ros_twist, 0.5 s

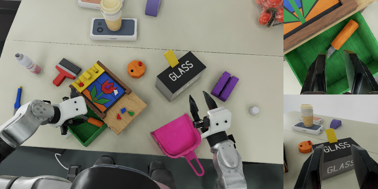R 288 -140 181, 89 46 -5, 46 -89 4, 33. L 206 185 70, 24 -43 -87, -90 -44 -3, 20. Camera 70 -22 728, 34 6 -94, 16 -99 0

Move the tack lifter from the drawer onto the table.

right_twist: {linear: {x: 0.000, y: 0.000, z: 0.000}, angular: {x: 0.00, y: 0.00, z: 0.00}}
right_gripper: {position: 0.034}
left_twist: {linear: {x: -0.018, y: -0.017, z: 0.002}, angular: {x: 0.13, y: 0.03, z: -1.04}}
left_gripper: {position: 0.030}
